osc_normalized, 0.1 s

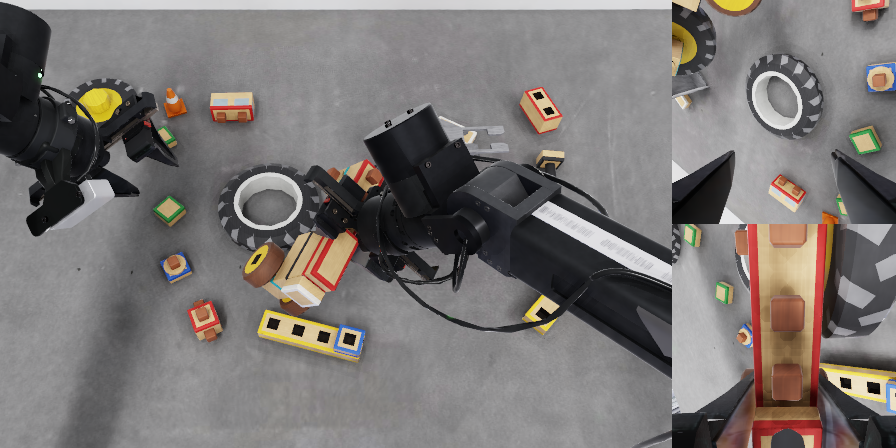R 312 7 160, 30 55 -78, -32 -71 -63, 31. L 366 200 197, 25 -50 -83, -23 80 -55, 60. Camera -3 2 716, 51 0 -86, 1 -100 1

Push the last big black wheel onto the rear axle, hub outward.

[-0.003, -0.003, -0.009, -0.035, -0.045, -0.043, 1.00, 0.065, 0.061, -0.029, 0.009, -0.019, 0.058, -0.37]
